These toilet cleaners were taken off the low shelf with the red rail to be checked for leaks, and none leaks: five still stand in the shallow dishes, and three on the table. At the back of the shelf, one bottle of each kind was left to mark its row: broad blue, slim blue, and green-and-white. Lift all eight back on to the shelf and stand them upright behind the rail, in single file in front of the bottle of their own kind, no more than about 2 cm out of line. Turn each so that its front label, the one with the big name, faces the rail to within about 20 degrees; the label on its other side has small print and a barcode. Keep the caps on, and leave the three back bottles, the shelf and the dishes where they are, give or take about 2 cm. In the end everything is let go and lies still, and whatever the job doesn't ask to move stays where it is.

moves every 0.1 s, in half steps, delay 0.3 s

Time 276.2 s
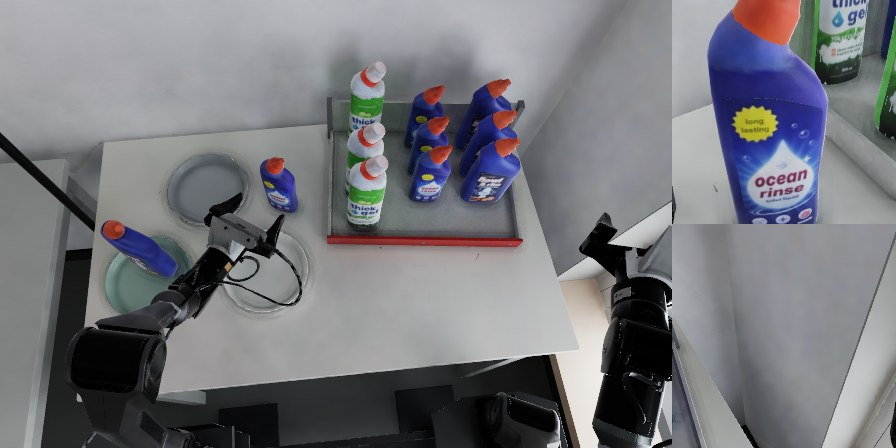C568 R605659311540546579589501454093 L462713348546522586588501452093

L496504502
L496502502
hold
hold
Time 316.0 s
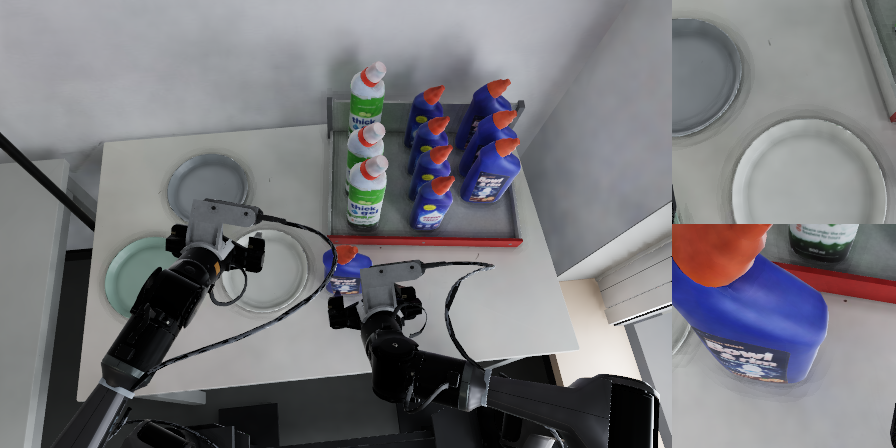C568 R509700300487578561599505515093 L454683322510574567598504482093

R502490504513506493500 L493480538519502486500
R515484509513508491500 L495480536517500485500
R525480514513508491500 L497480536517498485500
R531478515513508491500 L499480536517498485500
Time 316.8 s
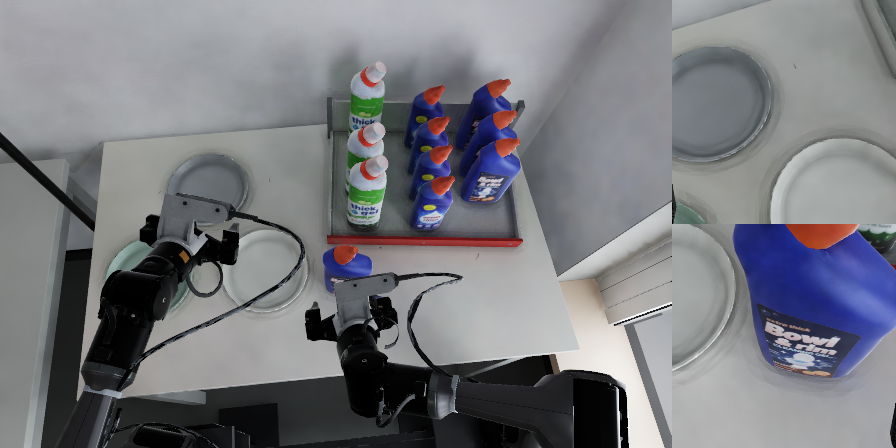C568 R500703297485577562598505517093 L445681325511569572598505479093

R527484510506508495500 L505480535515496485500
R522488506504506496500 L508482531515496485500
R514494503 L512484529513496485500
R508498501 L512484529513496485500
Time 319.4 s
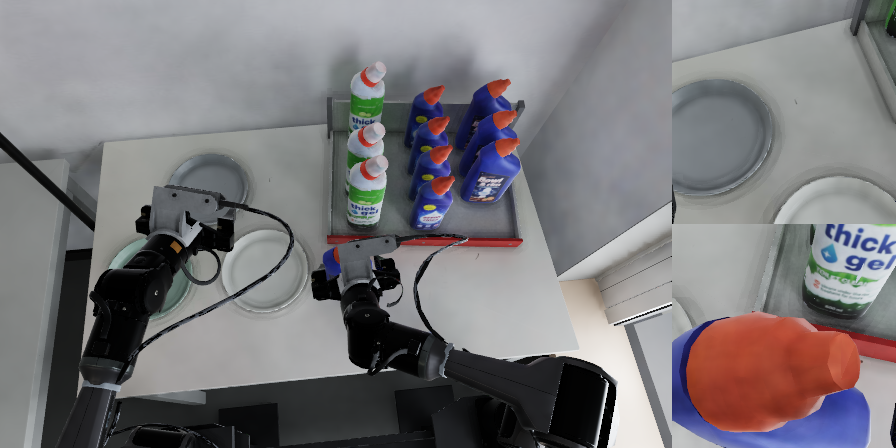C568 R503704315489574567599499517093 L445678330514561578598500482093

R498526506
R498520506
R498520504
R496520504
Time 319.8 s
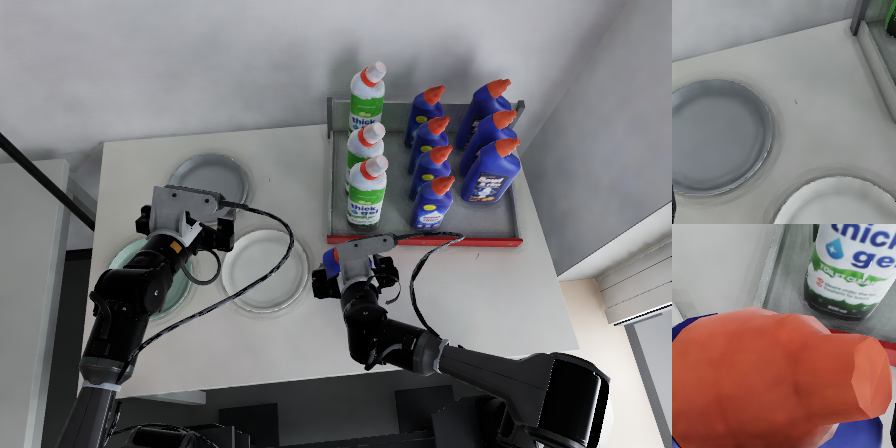C568 R503708316489573567598499518093 L445678330514561578598500482093

R496522504
R496516502
R498510502
R498506502
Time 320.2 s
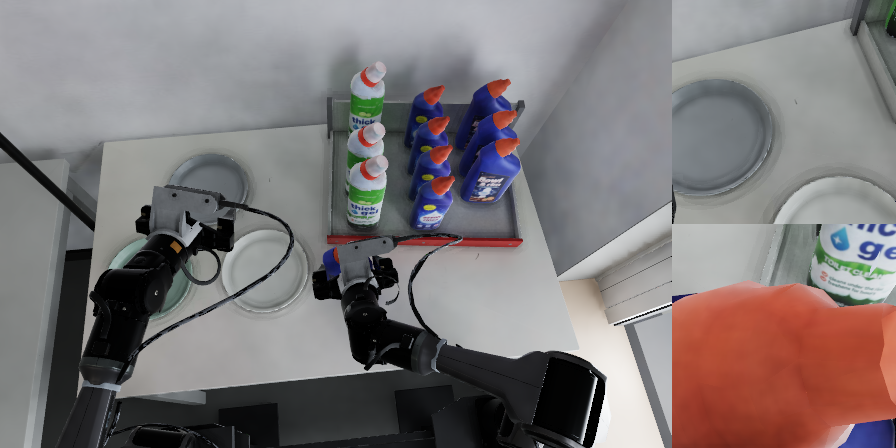C568 R503711317488573567598499519093 L445678330514561578598500482093

R498504502
R498504502
R500504502
hold
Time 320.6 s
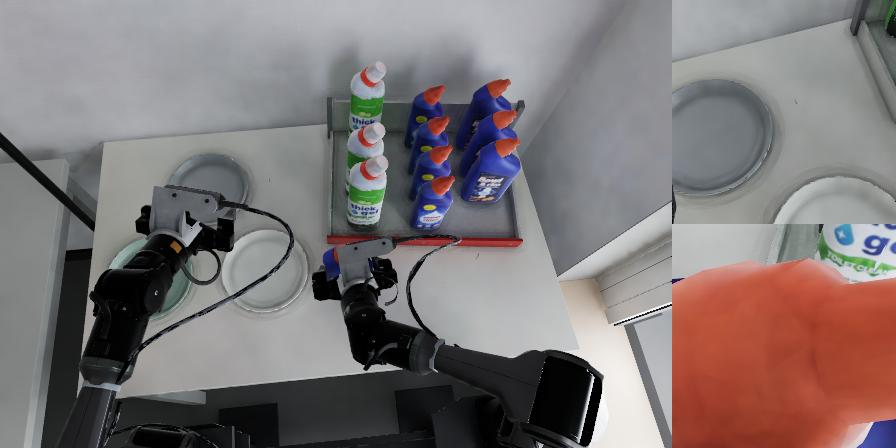C568 R503712317488573567598499519093 L445678330514561578598500482093

hold
hold
hold
hold
R500500498498500502471
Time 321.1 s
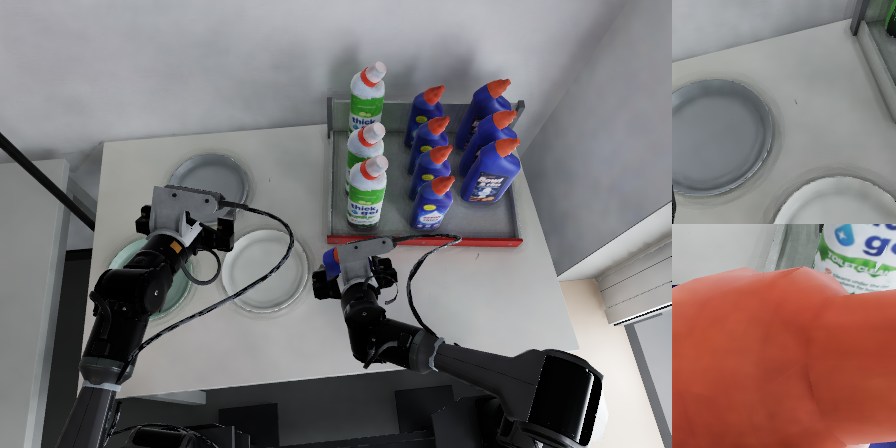C568 R503713317487573567598500519093 L445678330514561578598500482093

R500500498498500502471
R500500500498500500478
R500500498500500500478
R500500498500500500478
R500484498
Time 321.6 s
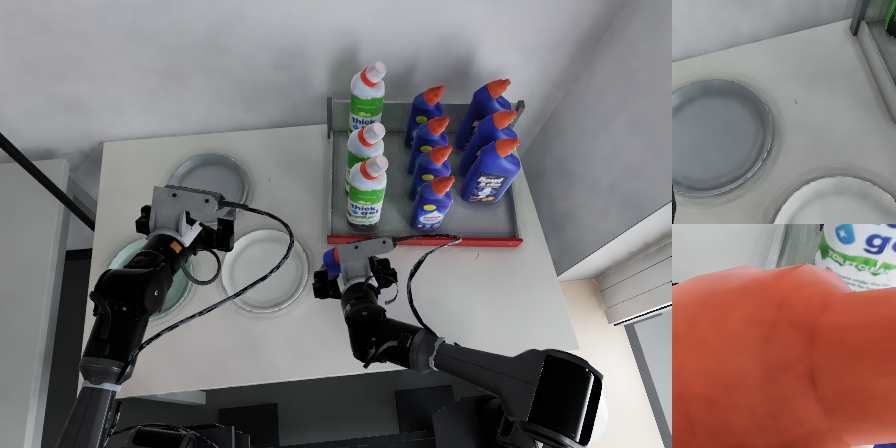C568 R503713317487574566598500519088 L445678330514561578598500482093

R498468500
R498446500
R500426502504500500490
R500418506508498503490
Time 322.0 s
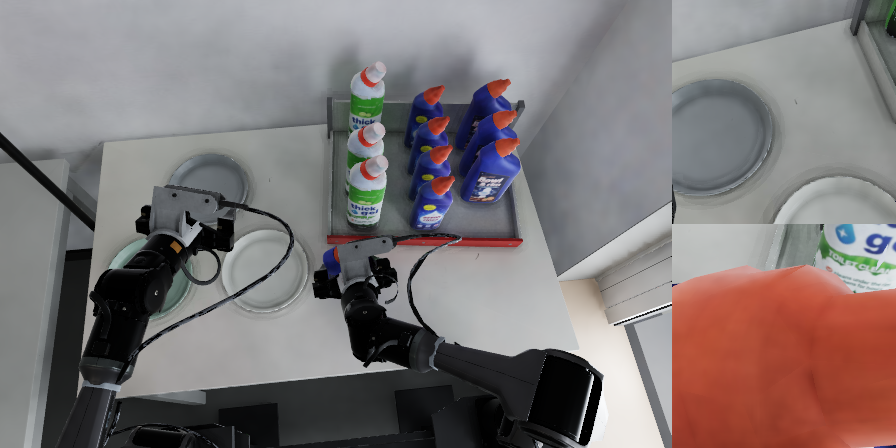C568 R503713317487574566598500519087 L445678330514561578598500482093

R495412510513496507490
R491424511513496509490
R489438511513496507490
R489448511511496507490
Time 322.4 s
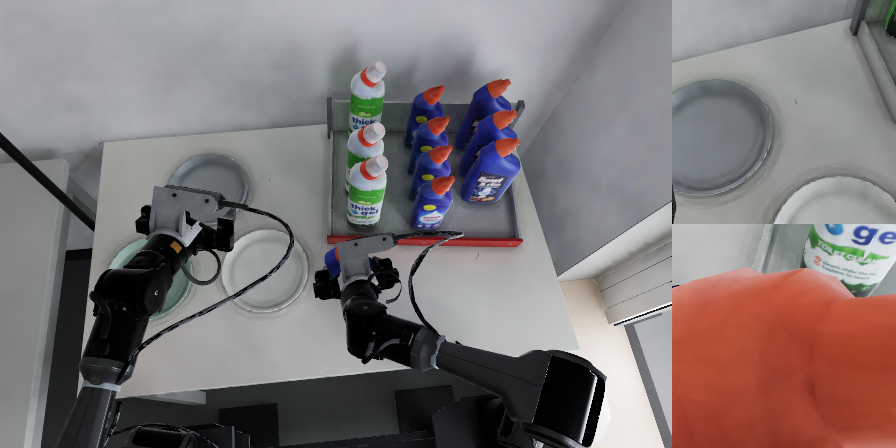C568 R504710316491577563598498517087 L445678330514561578598500482093

R489450511511496507490
R487450511511496509490
R487450511511496509490
R489456509511496507490
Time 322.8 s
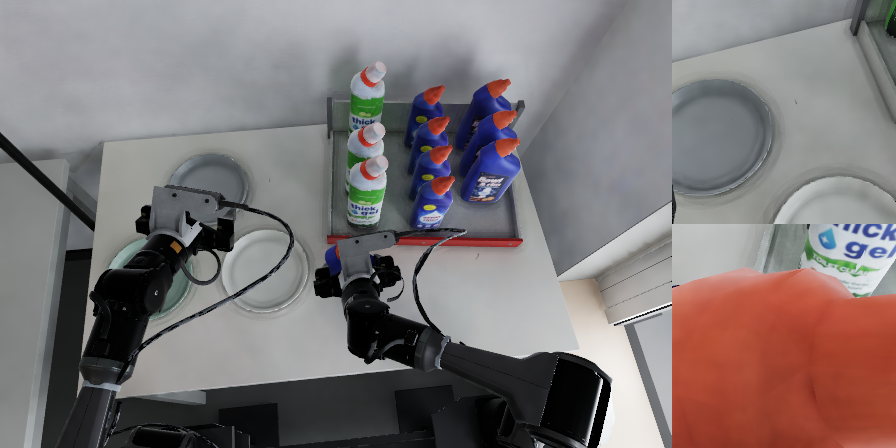C568 R504707316491577563598497517087 L445678330514561578598500482093

R493470507510496505490
R498484506506498500490
R498494502
hold
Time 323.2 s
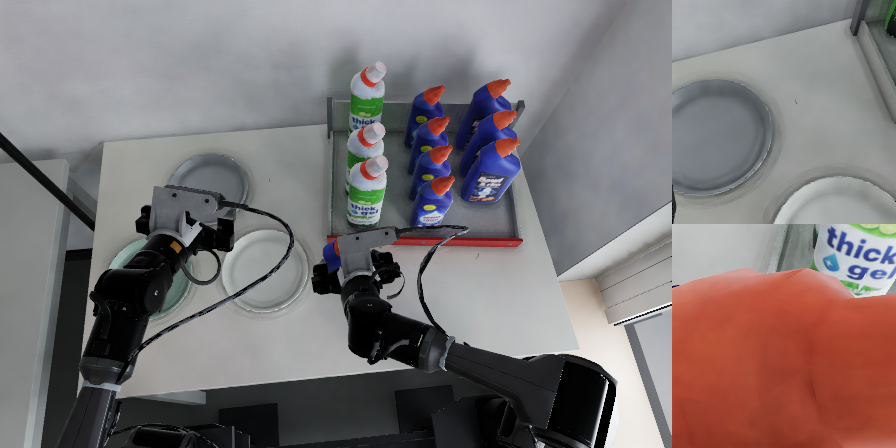C568 R503703316488575565598500518087 L445678330514561578598500482093

hold
hold
R524496506
R549490510500496500490
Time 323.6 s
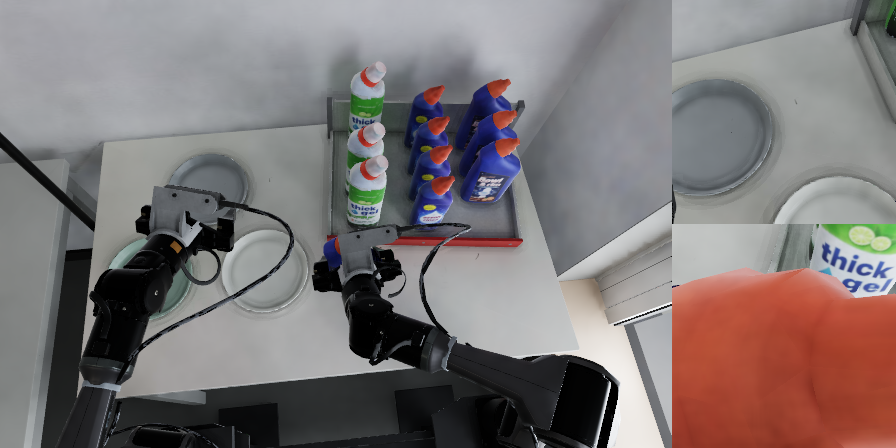C568 R503701317488573567598500518087 L445678330514561578598500482093

R573486514
R585488517500496498490
R585492515
R579496514496494500490
R577496514496494502490
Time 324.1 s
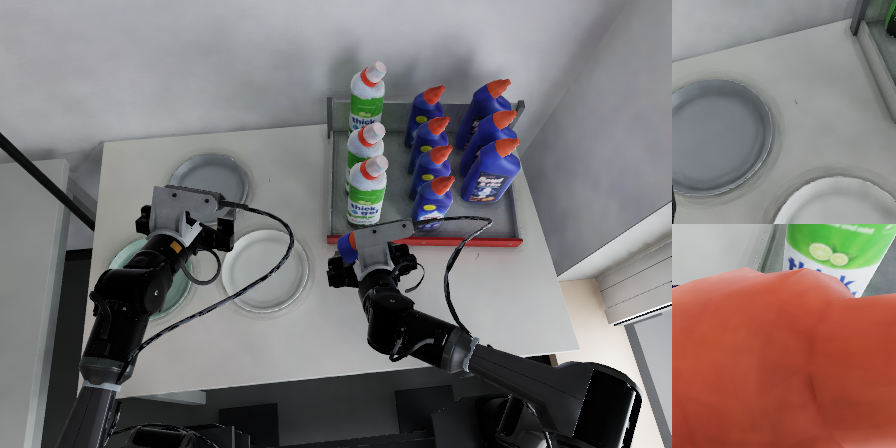C568 R509698319487572568598499519087 L445678330514561578598500482093

R565496513496492504490
R563496515498494504490
R561494517498494506490
R541496515500494506490
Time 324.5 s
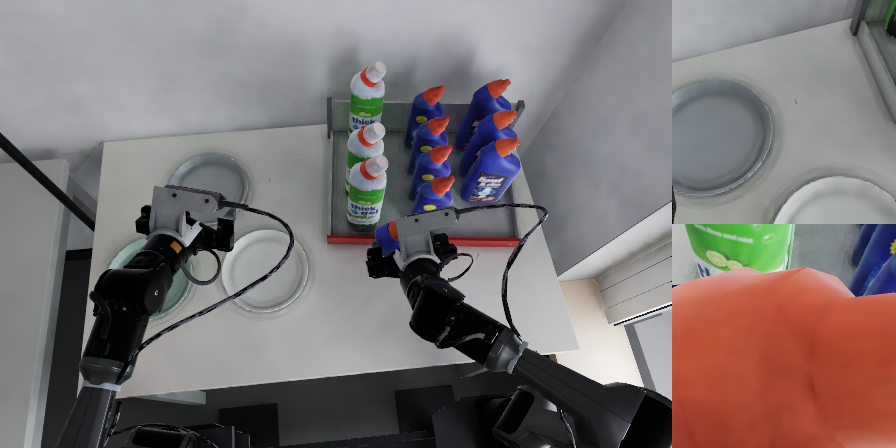C568 R525695322489572568598497519087 L445678330514561578598500482093

R539496517499494508490
R542494522501494510490
R524496520501494512490
R526494526503494512490
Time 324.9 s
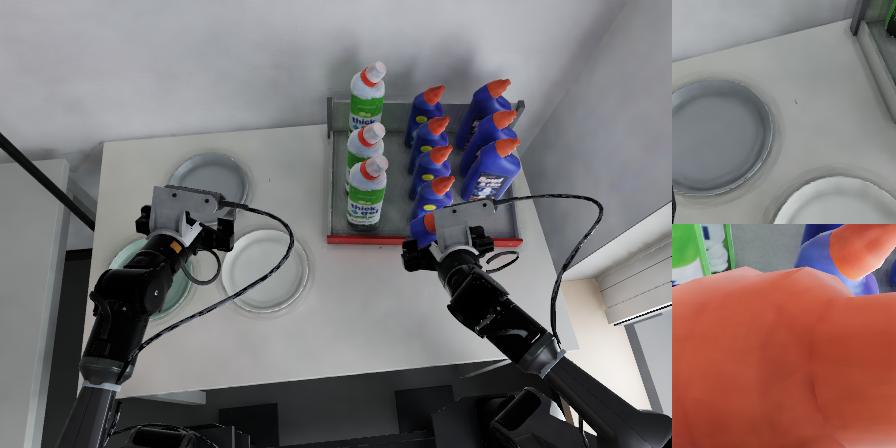C568 R540693324491574567598494519087 L445678330514561578598500482093

R531492535505496512490
R542490546507498515490
R548488554509500515490
R520486548511500517490
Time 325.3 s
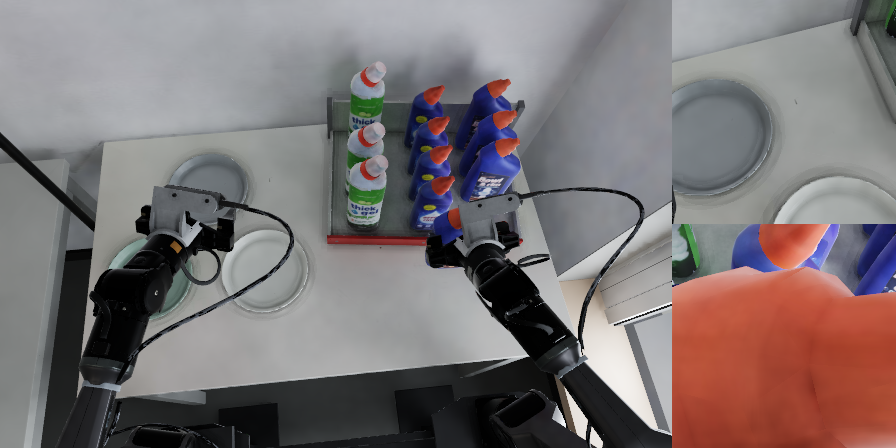C568 R551692325493576565598493519087 L445678330514561578598500482093

R519486560513502517490
R524488574514504519490
R528490579514504519490
R531494587517506517490
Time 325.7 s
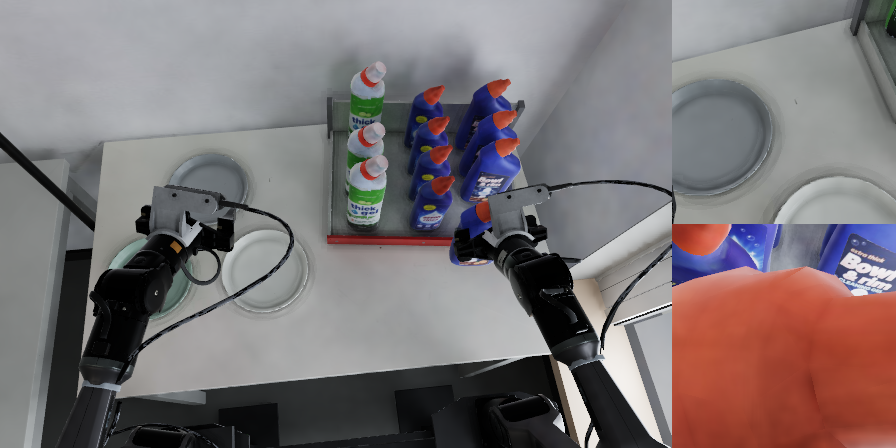C568 R562693328494578562598492519087 L445678330514561578598500482093

R533498593519506518490
R538500597519508518490
R540502600521510518490
R540500598521512518490
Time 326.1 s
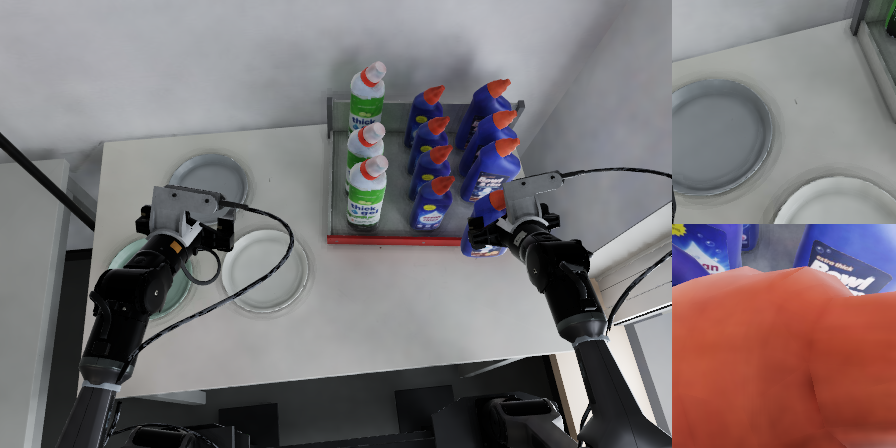C568 R569696334494579561598493519087 L445678330514562578598500482093

R528492580523512516490
R513482561523512516490
R502476546521512516490
R499472540521514518490
